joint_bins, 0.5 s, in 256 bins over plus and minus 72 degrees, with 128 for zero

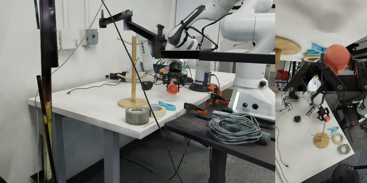R joints -68 46 49 -126 -4 118 -137, 395 -3 69, -41 61 -67, -83 -56 0, 53. Camera -438 1035 391, 71 -66 -25, -68 -73 1

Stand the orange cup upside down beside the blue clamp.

128 128 128 128 128 128 128 39
